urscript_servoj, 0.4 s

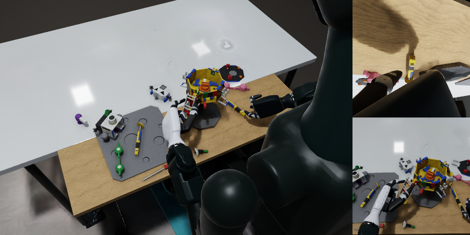R joints -40 -63 76 -16 -124 -1 -5, 385 -196 48, 62 23 -75, -30 95 5, 28, tips -30 56 214, -22 101 207, -28 67 143, -46 80 131, -69 89 130. L joints -3 -1 -6 -23 26 15 -11, 418 50 182, 56 -83 7, 83 56 -3, 31, tips 7 67 219, 1 118 214, 16 73 153, 34 84 140, 58 94 142. Camera -140 383 901, 56 -28 -78, -45 -89 0
servoj([-0.6941, -1.1078, 1.3304, -0.2834, -2.1635, -0.0201, -0.0898]) # right
rq_move(180) # right
set_thumb([-0.030, 0.056, 0.214]) # right
set_index([-0.022, 0.101, 0.207]) # right
set_middle([-0.028, 0.067, 0.143]) # right
set_ring([-0.046, 0.080, 0.131]) # right
set_little([-0.069, 0.089, 0.130]) # right
servoj([-0.0518, -0.0230, -0.1081, -0.3991, 0.4558, 0.2578, -0.1949]) # left
rq_move(172) # left
set_thumb([0.007, 0.067, 0.219]) # left
set_index([0.001, 0.118, 0.214]) # left
set_middle([0.016, 0.073, 0.153]) # left
set_ring([0.034, 0.084, 0.140]) # left
set_little([0.058, 0.094, 0.142]) # left

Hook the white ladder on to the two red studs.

servoj([-0.7058, -1.0713, 1.3732, -0.2246, -2.1765, 0.0266, -0.0978]) # right
rq_move(187) # right
set_index([-0.022, 0.101, 0.208]) # right
servoj([-0.0448, -0.0457, -0.0862, -0.3959, 0.4794, 0.2345, -0.2241]) # left
rq_move(255) # left
